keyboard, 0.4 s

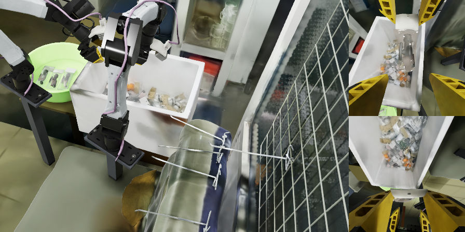R -44 812 977, -22 97 10, -10 8 -99, 55. L -181 822 989, 69 72 -8, -8 -4 -100, 78. Camera 1300, 9 76 64, 99 -12 0

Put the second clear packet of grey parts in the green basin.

R> a6 f3 w7 k1 q1 j1 x6 L> d4 r1 s4 e1
